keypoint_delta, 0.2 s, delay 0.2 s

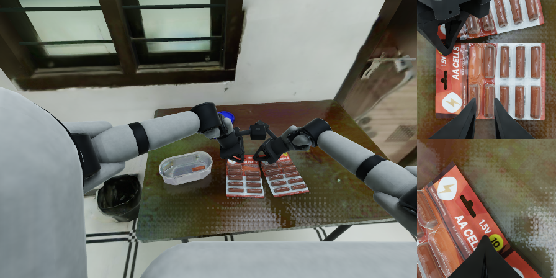R 174 598 484, -61 78 15, 56 30 77, 0. L 102 527 425, 45 89 -1, -3 1 -100, 18. Base. Camera 613, 0 72 70, 100 0 0

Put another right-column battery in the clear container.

R500501499501502498502502498 L517512497502498502502499493 B500500500
